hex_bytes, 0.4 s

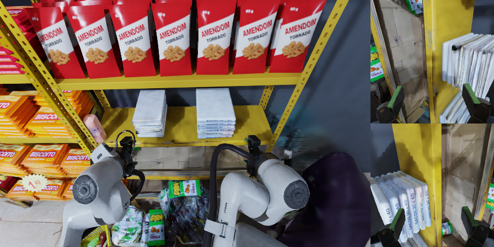R 237 665 431, -5 62 79, 0 79 -62, 90. L -241 666 433, 7 66 75, 0 -75 66, 91. Camera 752, -3 75 66, 100 3 0

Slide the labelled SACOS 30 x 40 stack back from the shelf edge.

7F680C7ED80080080000583E7FC7F9800800800000
